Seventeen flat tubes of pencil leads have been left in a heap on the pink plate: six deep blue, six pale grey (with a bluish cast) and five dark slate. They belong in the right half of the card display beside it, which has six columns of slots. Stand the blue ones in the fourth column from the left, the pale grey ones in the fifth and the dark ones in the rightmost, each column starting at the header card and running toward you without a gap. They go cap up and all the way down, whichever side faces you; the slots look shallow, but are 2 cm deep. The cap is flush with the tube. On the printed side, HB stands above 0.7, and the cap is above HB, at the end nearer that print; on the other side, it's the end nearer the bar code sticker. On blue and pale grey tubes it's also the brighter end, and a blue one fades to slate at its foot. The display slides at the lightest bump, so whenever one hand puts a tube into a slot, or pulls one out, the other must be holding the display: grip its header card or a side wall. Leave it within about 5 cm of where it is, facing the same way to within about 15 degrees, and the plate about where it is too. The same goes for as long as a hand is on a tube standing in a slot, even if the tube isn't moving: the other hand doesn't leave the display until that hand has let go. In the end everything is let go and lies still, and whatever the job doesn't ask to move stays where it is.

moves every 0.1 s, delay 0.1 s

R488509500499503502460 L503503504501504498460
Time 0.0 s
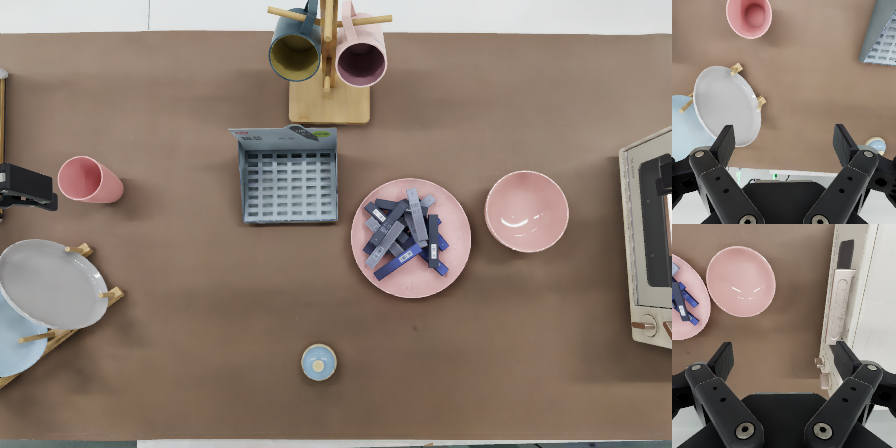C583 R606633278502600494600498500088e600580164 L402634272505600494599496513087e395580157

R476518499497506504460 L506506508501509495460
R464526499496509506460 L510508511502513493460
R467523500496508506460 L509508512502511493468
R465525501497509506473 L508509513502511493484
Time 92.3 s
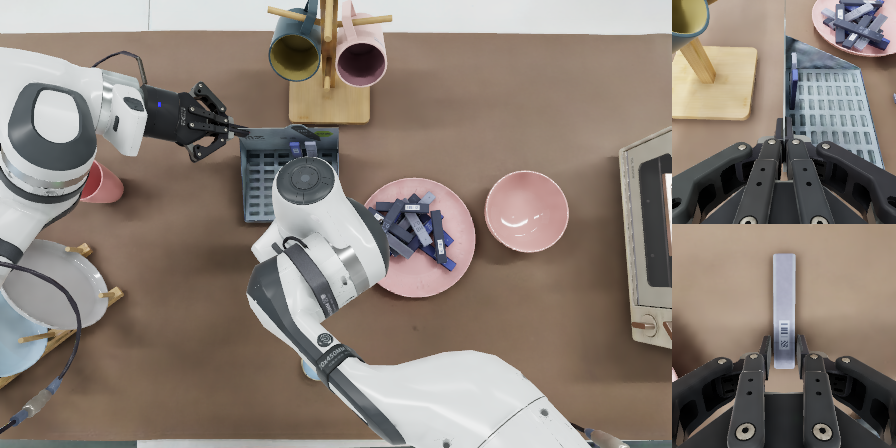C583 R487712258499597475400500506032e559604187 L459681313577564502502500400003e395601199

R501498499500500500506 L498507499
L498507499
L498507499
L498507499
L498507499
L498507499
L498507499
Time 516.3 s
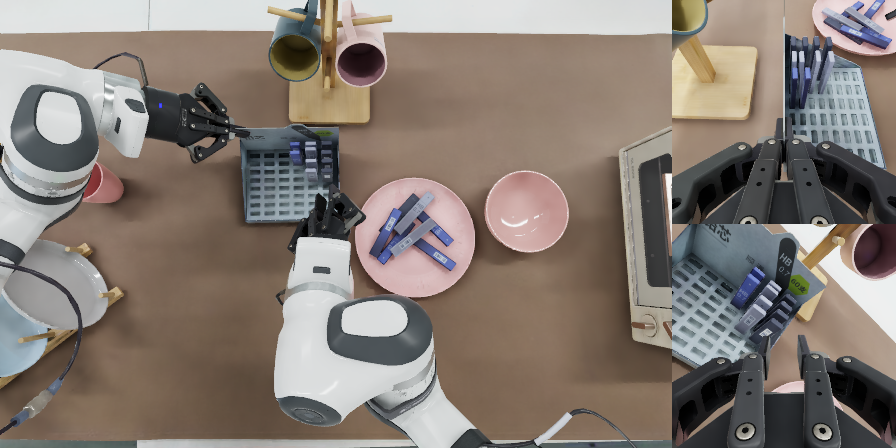C583 R495676285504564577574446541027e573586168 L459682313577564502502500400003e395601199

R529504477488485481500 L497504499
R529505477487485481500 L497504499
R529506477487484482500 L497504499
R529506477487484482500 L497504499
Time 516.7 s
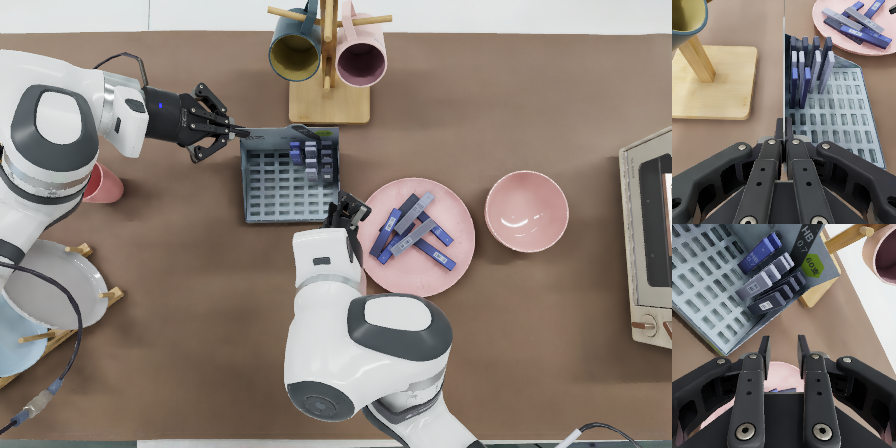C583 R500678283506573568554440559027e576585166 L459682313577564502502500400003e395601199

R530507477487484482500 L497504499
R530508476487483482500 L497504499
R531509476487483483500 L497504499
R531509475487483483500 L497504499
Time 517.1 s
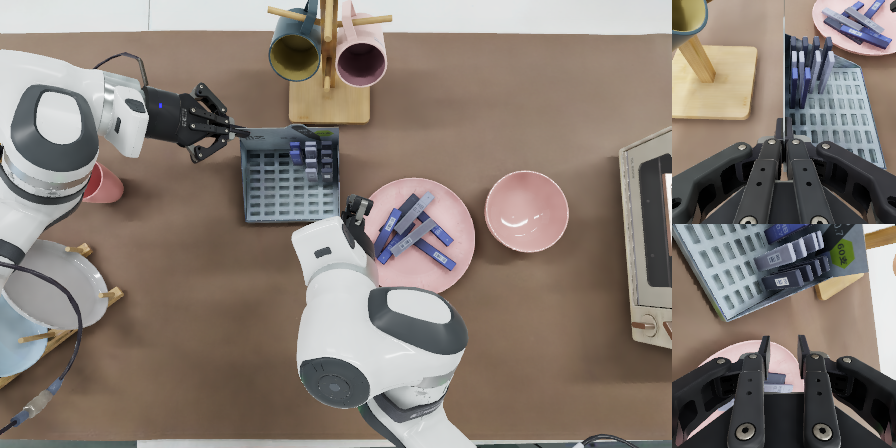C583 R505680280507580559531441575027e578584166 L459682313577564502502500400003e395601199

R532509475486483483500 L497504499
R531510475486483483500 L497504499
R531510475486482484500 L497504499
R531511475486482485500 L497504499
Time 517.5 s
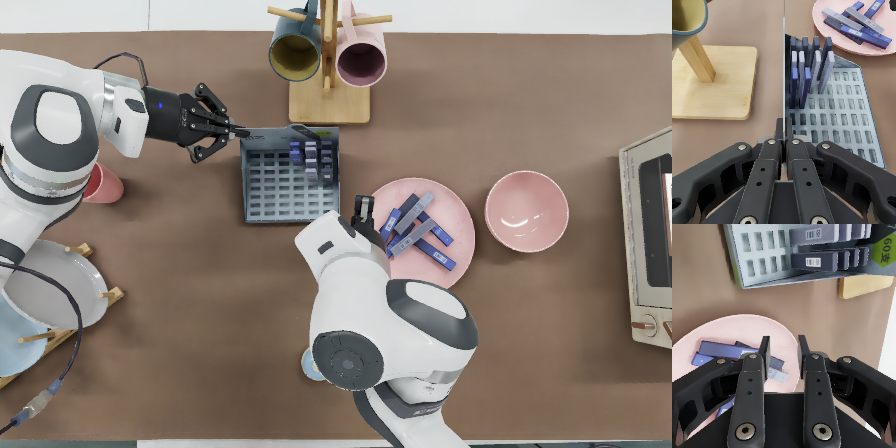C583 R510684278510586550506450586027e579584166 L459682313577564502502500400003e395601199

R531511475485481485500 L497504499
R531511474485481486500 L497504499
R531512474485481487500 L497504499
R530512474485481487500 L497504499
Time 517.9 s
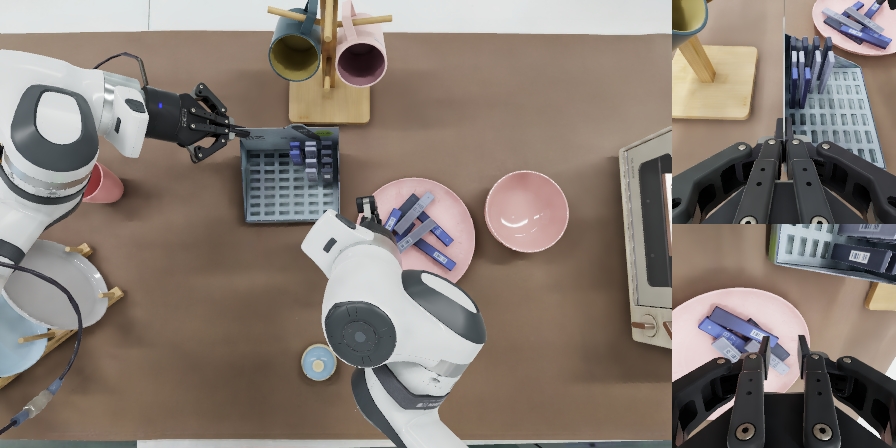C583 R515687275512591539481463591027e580584166 L459682313577564502502500400003e395601199

R530514474485480488500 L497504499
R530514475484480488500 L497504499
R529517475484480489500 L497504499
R529519476484480489500 L497504499
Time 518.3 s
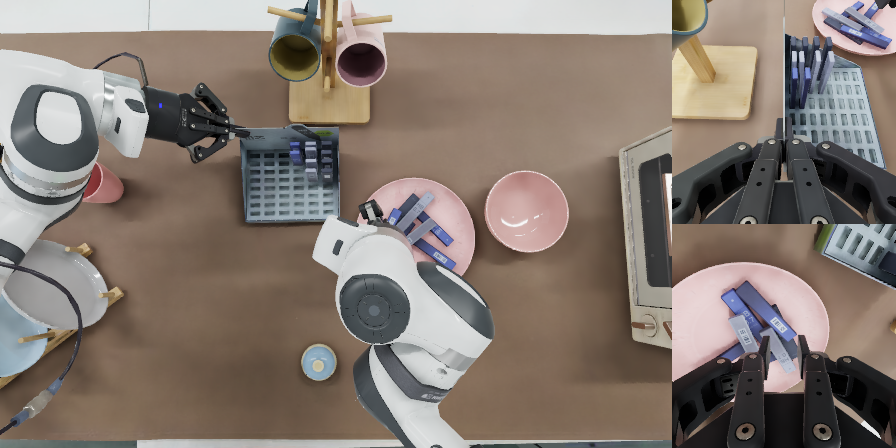C583 R520691271515595529458480589027e580584167 L459682313577564502502500400003e395601199

R525525478486482491500 L497504499
R522529480488486493500 L497504499
R517527483491491494500 L497504499
R513526486494495496500 L497504499
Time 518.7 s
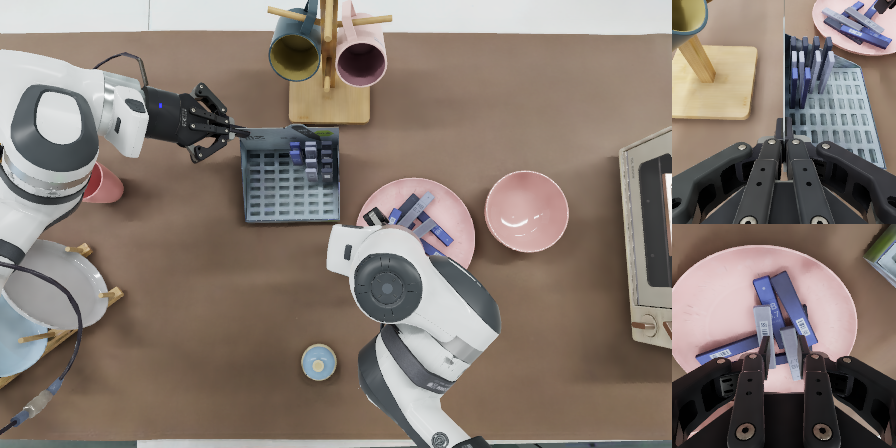C583 R525696268517597520441494581027e580584168 L459682313577564502502500400003e395601199

R510523488496498497500 L497504499
R508521489497500498500 L497504499
R508516490 L497504499
R508515490 L497504499
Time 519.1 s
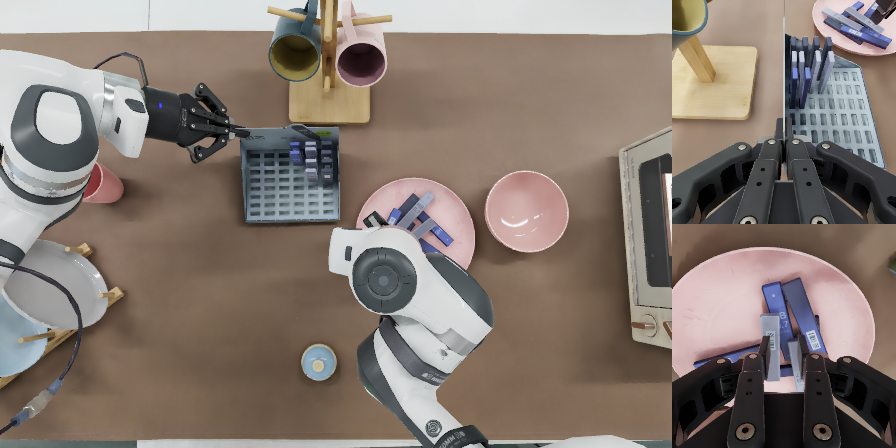C583 R526702268518597517439498579027e579585170 L459682313577564502502500400003e395601199

R508514490 L497504499
R508514490 L497504499
R508512490 L497504499
R509513490 L497504499
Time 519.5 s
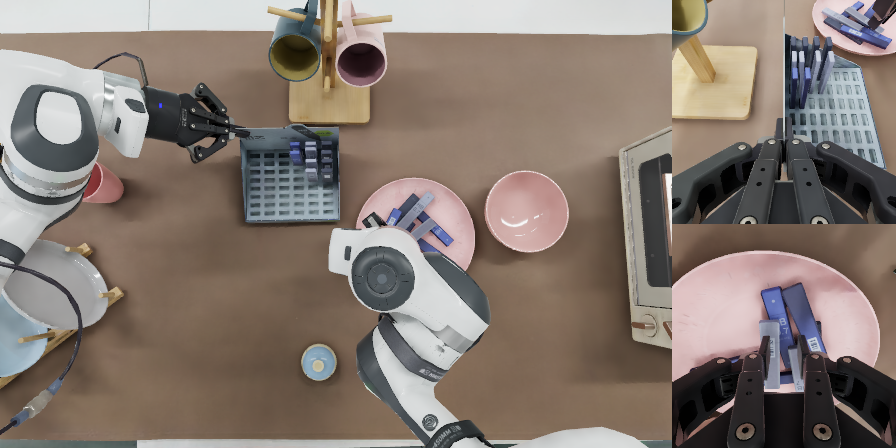C583 R526705268518597517438498579027e578586172 L459682313577564502502500400003e395601199

R509514490 L497504499
R509512490 L497504499
R509509490 L497504499
R509507491 L497504499
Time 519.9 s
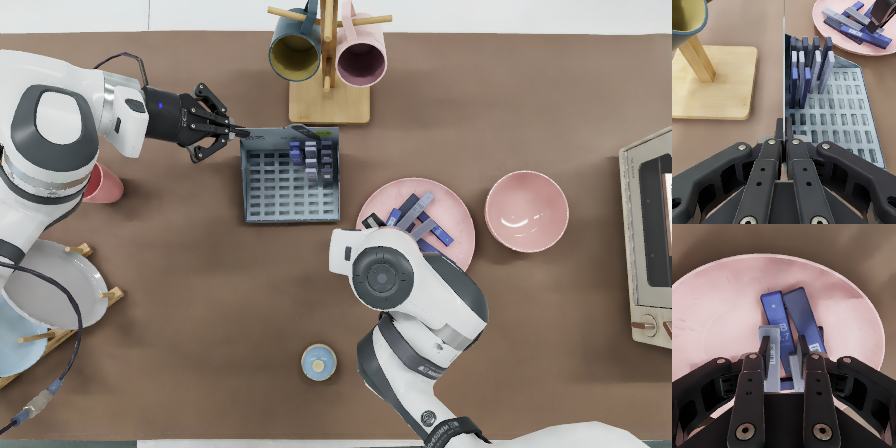C583 R526707267518597517438498579027e577586172 L459682313577564502502500400003e395601199

R509505491 L497504499
R509505491 L497504499
R508505491 L497504499
R508504491 L497504499
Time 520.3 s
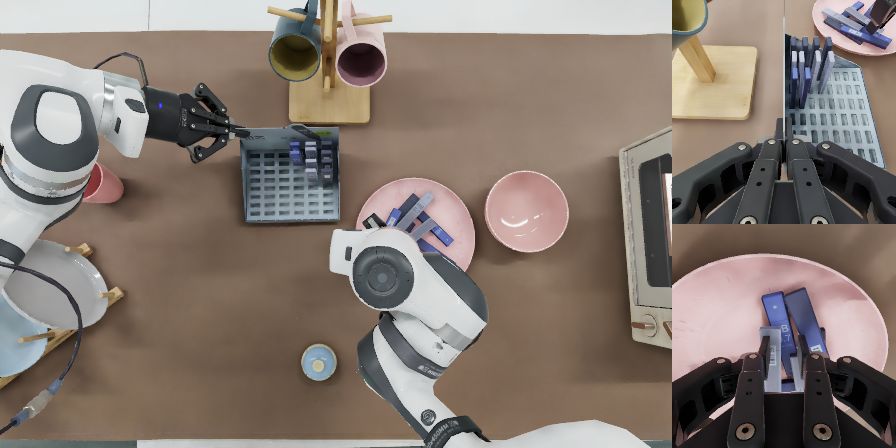C583 R526707267518597516438498579027e577587172 L459682313577564502502500400003e395601199

R507503492 L497504499
R507503492 L497504499
R506503493 L497504499
R505502494 L497504499
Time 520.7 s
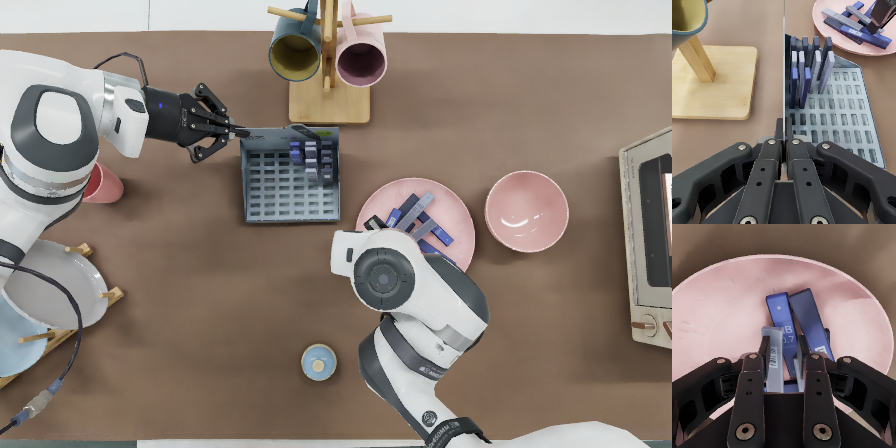C583 R527708266519597515439499579027e578586172 L459682313577564502502500400003e395601199

R502499499 L497504499
R500495502 L497504499
R500496502 L497504499
R499496503 L497504499
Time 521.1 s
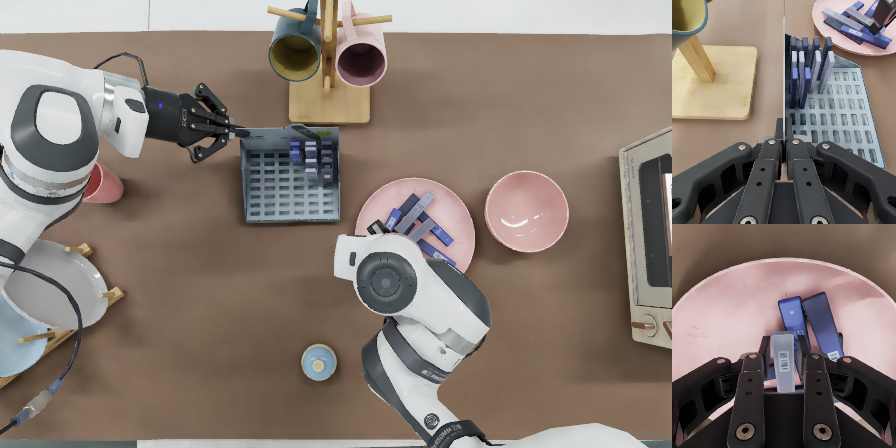C583 R528709264519597515440500580027e578586172 L459682313577564502502500400003e395601199

R499496503 L497504499
R499496503 L497504499
R499496502 L497504499
R499496502 L497504499
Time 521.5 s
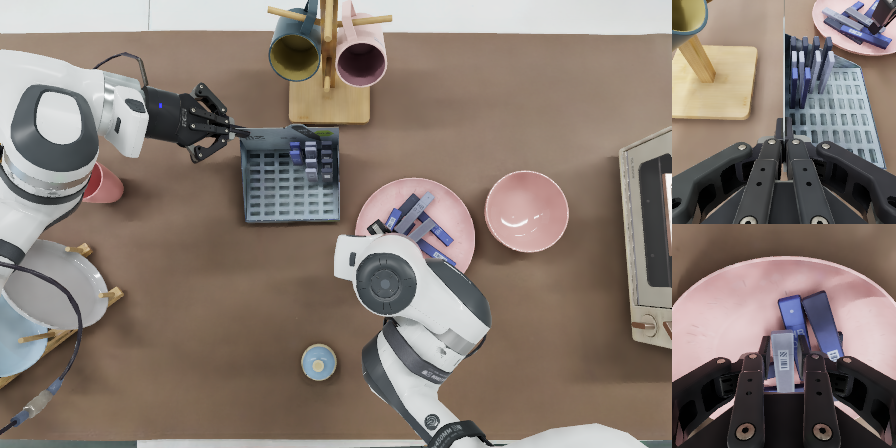C583 R528709265520597515439500579027e578586172 L459682313577564502502500400003e395601199

R499497502 L497504499
R499499501 L497504499
L497504499
L497504499
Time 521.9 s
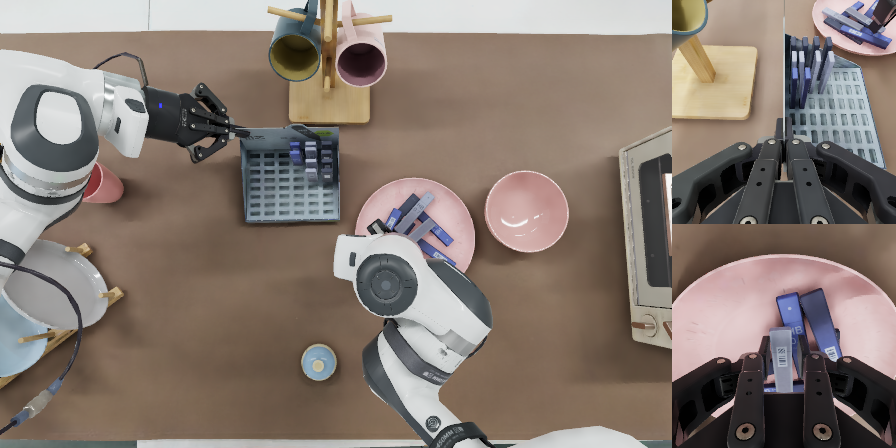C583 R528708265519597516439499579027e578586171 L459682313577564502502500400003e395601199

L497504499
R500493501 L497504499
R501486501 L497504499
R507472502499500502500 L497504499
R513461503497500503500 L497504499
R528455506493499507500 L497504499
R539454507489499511500 L497504499
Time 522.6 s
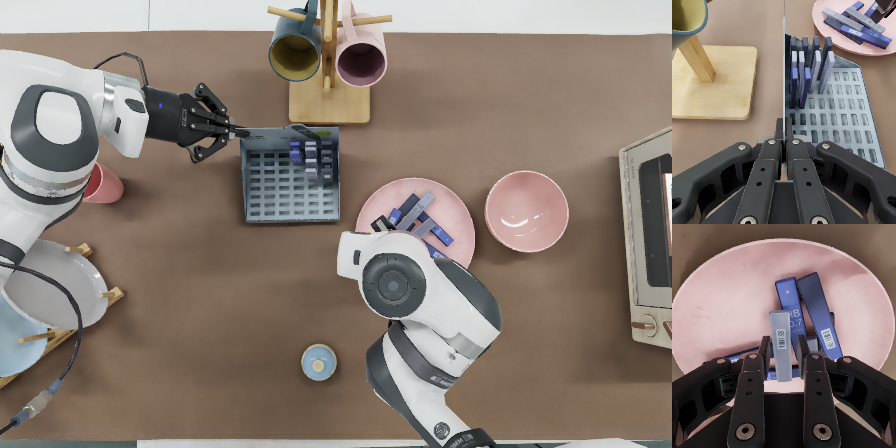C583 R530701266519597517440498580027e581584169 L459682313577564502502500400003e395601199

R545463508487498514500 L497504499
R544472509488498514500 L497504499
R537482507489498514500 L497504499
R521491502491498511500 L497504499
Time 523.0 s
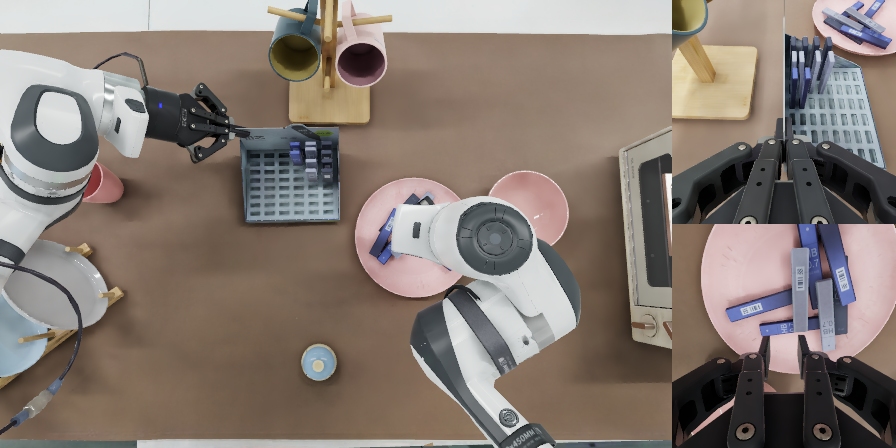C583 R545690270508599508440499580027e589581164 L459682313577564502502500400003e395601199

R514495501492498510500 L497504499
R510496501493498509500 L497504499
R510496502493498509500 L497504499
R510495503494498509500 L497504499
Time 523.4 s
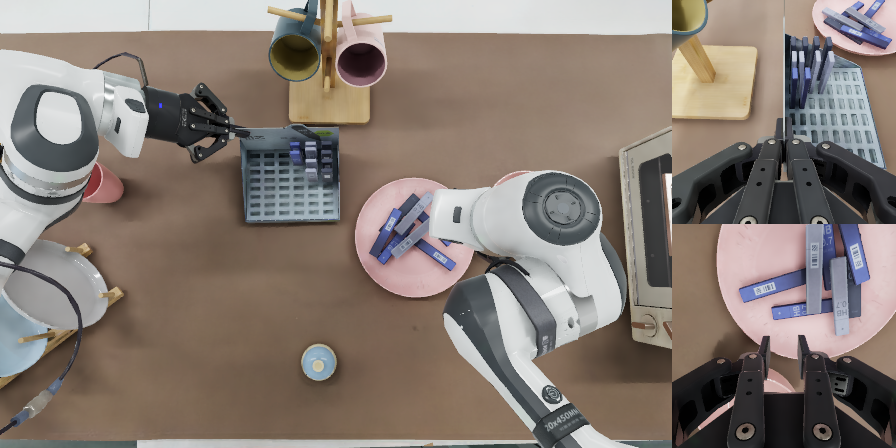C583 R552688271502600502441499580027e591581164 L459682313577564502502500400003e395601199

R508494503494498508500 L497504499
R505495503495498508500 L497504499
R503495503495498508500 L497504499
R502496503495498508500 L497504499
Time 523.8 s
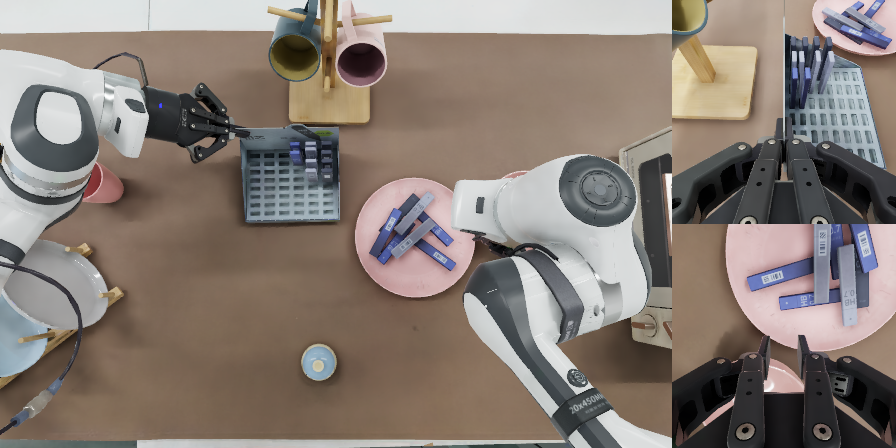C583 R556688271498600499441500581027e592581164 L459682313577564502502500400003e395601199

R502496503495498508500 L497504499
R501496503496498507500 L497504499
R498497503497497506500 L497504499
R496498503497497506500 L497504499
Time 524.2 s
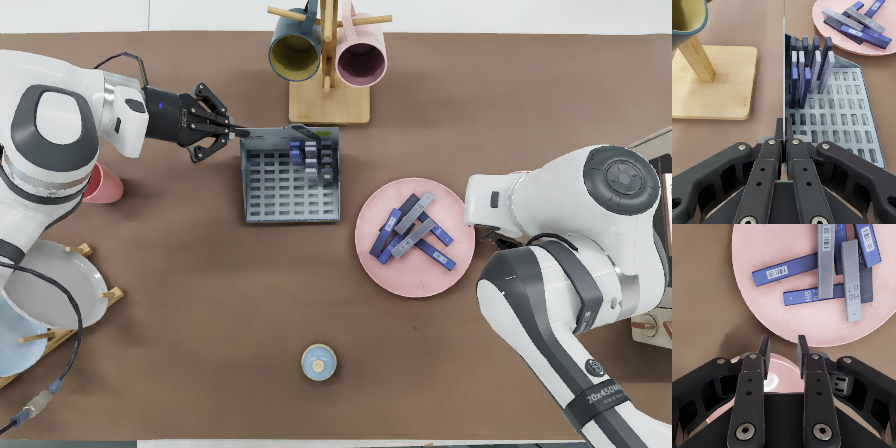C583 R559687272496600497441500581027e593581164 L459682313577564502502500400003e395601199

R494498502497498506500 L497504499
R494498503497498505500 L497504499
R494498503498498505500 L497504499
R494499503498498505500 L497504499
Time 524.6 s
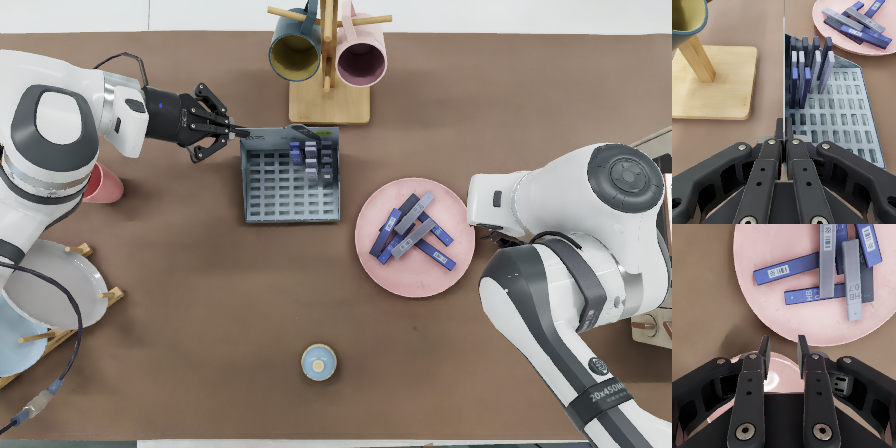C583 R559687272495600496440500580027e593581164 L459682313577564502502500400003e395601199

R495500503498498504500 L497504499
R496501503498499503500 L497504499
R497502503 L497504499
R497503503 L497504499
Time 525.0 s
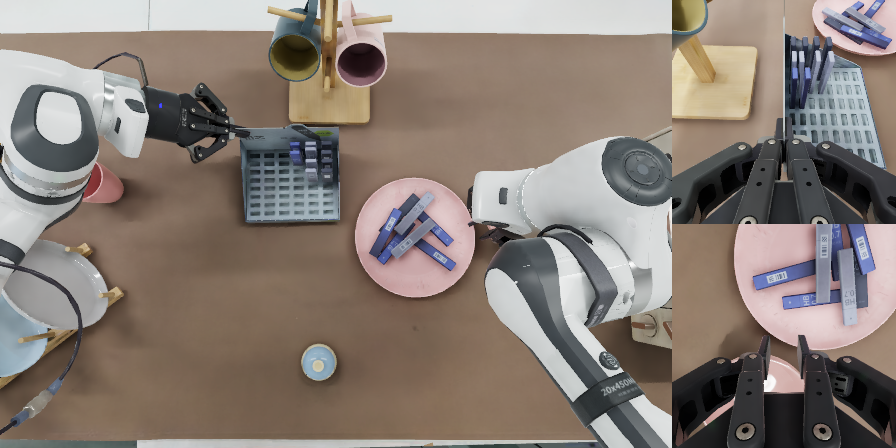C583 R558686272491599494439499580027e593581165 L459682313577564502502500400003e395601199

R498504502 L497504499
R499503501 L497504499
L497504499
L497504499
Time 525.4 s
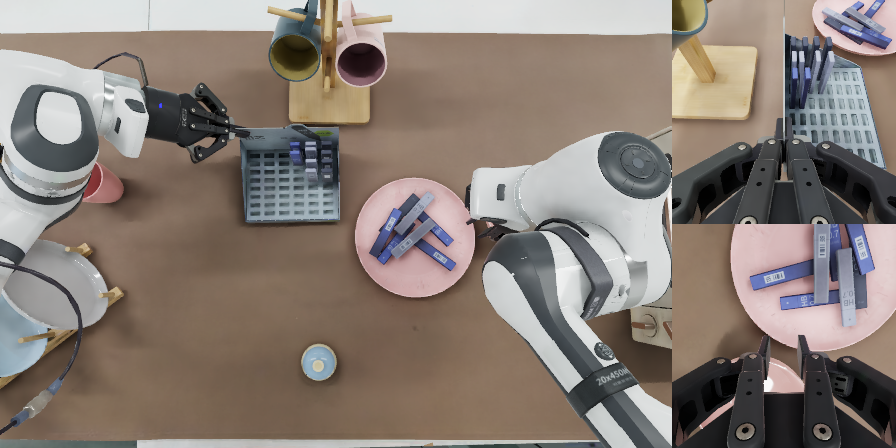C583 R558687272491599494439500579027e592581166 L459682313577564502502500400003e395601199

R499498500 L497504499
R499498499 L497504499
L497504499
L497504499
L497504499
L497504499
L497504499
L497504499
L497504499
L497504499
L497504499
L497504499
L497504499
L497504499
L497504499
L497504499
R490500509498497502500 L497504499
R478501519496493504500 L497504499
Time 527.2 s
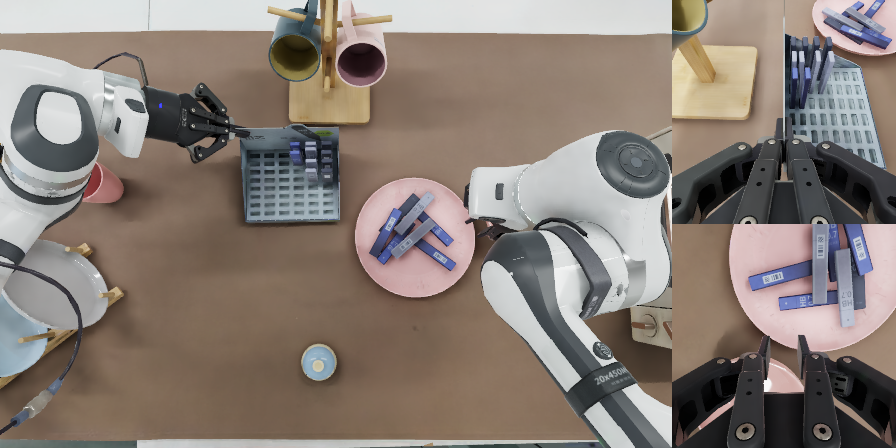C583 R557687273491599494439499579027e592582167 L459682313577564502502500400003e395601199

R471502527494490505500 L497504499
R466511537493489505500 L497504499
R464521543492488505500 L497504499
R466526544492489505500 L497504499
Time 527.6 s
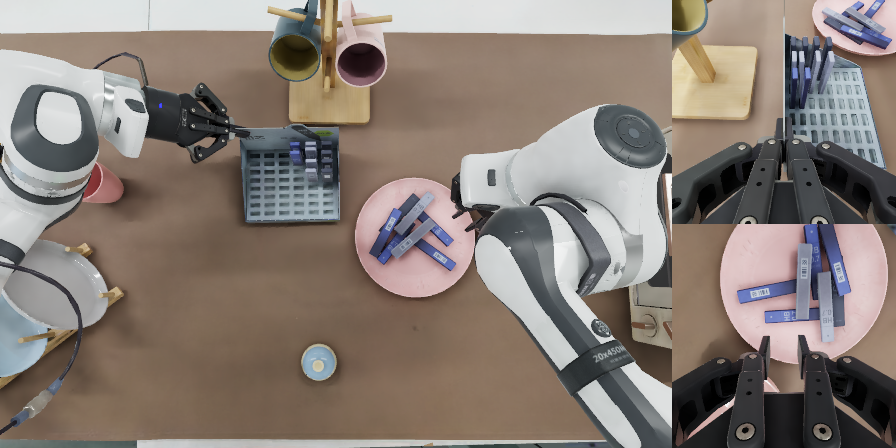C583 R550684276485598488433499574027e589584172 L459682313577564502502500400003e395601199

R473538538493491503500 L497504499
R481543532495493502500 L497504499
R489537523497495502500 L497504499
R495534516498497502500 L497504499
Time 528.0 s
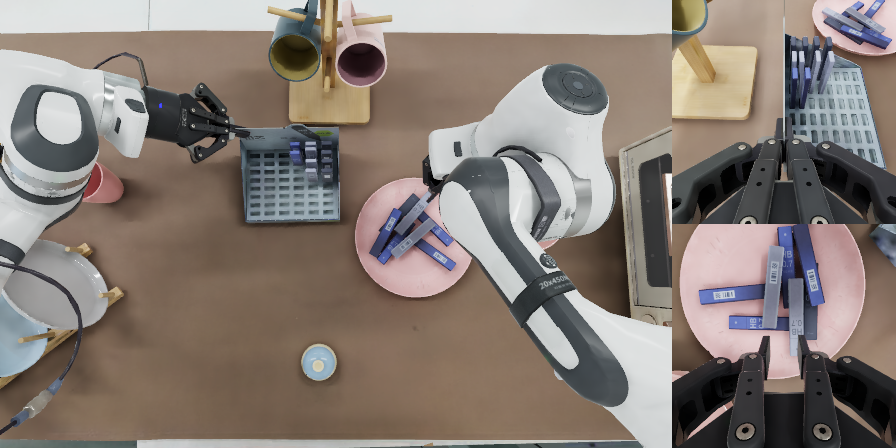C583 R542692283483597481427501569027e583591184 L459682313577564502502500400003e395601199

R499529513 L497504499
R500524512 L497504499
R500524511 L497504499
R499524510 L497504499
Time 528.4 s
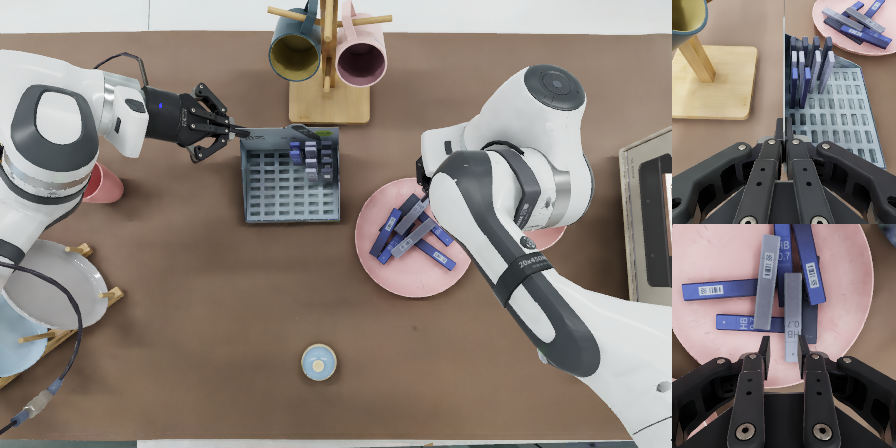C583 R542699285483596479426502568027e582594188 L459682313577564502502500400003e395601199

R499524509 L497504499
R499524509 L497504499
R500523508 L497504499
R500522507 L497504499
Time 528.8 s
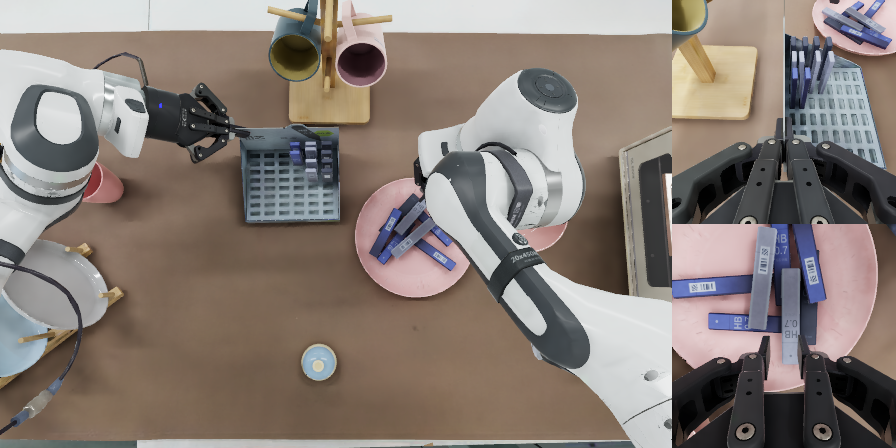C583 R541702285483596479426502568027e581595190 L459682313577564502502500400003e395601199

R500521507 L497504499
R501521506 L497504499
R501518506 L497504499
R501516506 L497504499
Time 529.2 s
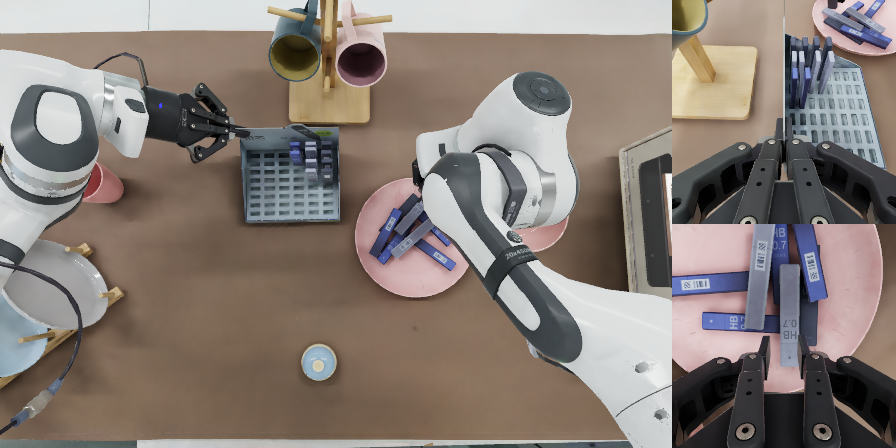C583 R541705286483596479426502568027e581596191 L459682313577564502502500400003e395601199

R500514506 L497504499
R500513506 L497504499
R500513506 L497504499
R501512505 L497504499
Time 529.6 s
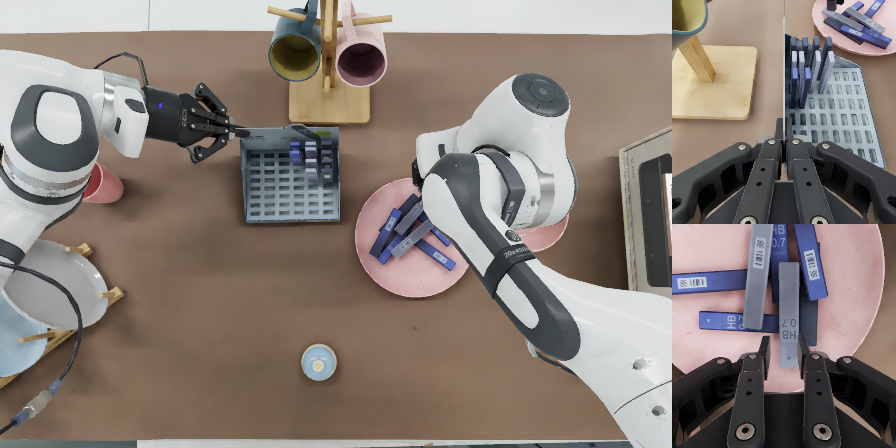C583 R541706286483596479426502567027e581596191 L459682313577564502502500400003e395601199

R501508504 L497504499
R500504502 L497504499
L497504499
R498497501 L497504499
